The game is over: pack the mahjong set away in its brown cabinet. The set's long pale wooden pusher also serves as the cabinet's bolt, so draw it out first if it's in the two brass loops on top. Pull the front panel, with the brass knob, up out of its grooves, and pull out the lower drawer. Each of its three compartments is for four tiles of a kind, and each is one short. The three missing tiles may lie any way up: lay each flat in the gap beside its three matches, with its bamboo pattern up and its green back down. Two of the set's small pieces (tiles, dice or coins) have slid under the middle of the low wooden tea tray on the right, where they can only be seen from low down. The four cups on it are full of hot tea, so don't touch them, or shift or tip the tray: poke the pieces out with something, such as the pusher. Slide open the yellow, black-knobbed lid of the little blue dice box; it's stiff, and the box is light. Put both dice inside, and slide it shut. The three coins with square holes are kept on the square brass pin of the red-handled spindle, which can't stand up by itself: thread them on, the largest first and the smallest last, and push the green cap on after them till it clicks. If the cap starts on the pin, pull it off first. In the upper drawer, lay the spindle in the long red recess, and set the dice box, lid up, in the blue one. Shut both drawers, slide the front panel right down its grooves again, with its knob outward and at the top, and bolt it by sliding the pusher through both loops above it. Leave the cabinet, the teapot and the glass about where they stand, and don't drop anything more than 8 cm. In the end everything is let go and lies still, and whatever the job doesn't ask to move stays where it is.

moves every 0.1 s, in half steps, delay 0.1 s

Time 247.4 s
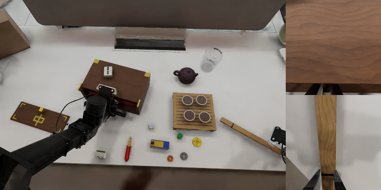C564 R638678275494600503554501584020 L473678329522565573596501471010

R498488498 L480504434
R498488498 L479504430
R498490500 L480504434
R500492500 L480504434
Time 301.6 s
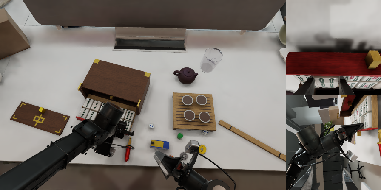C564 R515646269419504559499600493043 L479675302513592538405501530033

R500508502517482482500 L500496502502500500514
R500512502515482482500 L500496502502500500510
R500510502515484482500 L499468496502500500507
R502510502515484482500 L496442489
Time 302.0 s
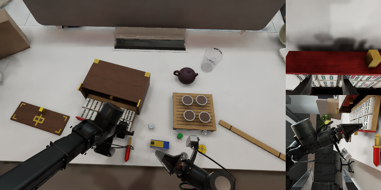C564 R515648270414507551510599503043 L479674302513591539405501530041

R502510502515484482500 L497446491499484492500
R502512502515484482500 L499472494498470486500
R502514502515484484500 L499490496495462481500
R502512502515484484500 L498488498497460479500
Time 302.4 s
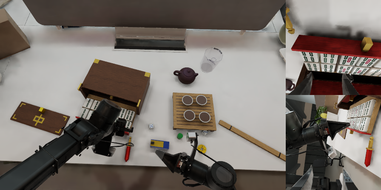C564 R516649271411512544519597513043 L479666302514590540402507520041

R502510502515482482500 L498486498497458477483
R504510503515482482500 L500486500497458477483
R504514501513482482500 L502486500498458475491
R502514500513484484500 L500486500497458477500
